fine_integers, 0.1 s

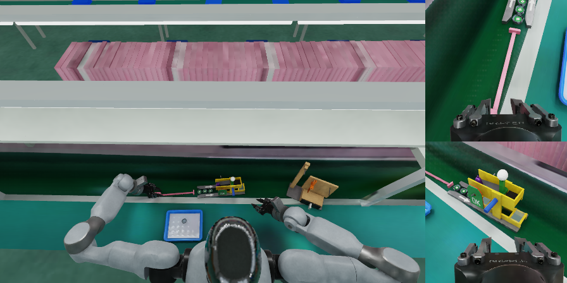R 345 -169 186, 51 44 -74, 65 -76 0, 38. L 437 394 63, 19 -47 -86, -93 -35 -1, 33. Camera -81 37 1383, 57 3 -82, 2 -100 -2
34475,-16938,18555,-25507,-9426,-9877,3755,43697,39420,6297,22829,-15812,6396,3271

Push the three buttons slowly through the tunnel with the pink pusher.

34461,-16949,18580,-25509,-9424,-9873,3816,44191,42471,6519,22226,-16747,6077,3268
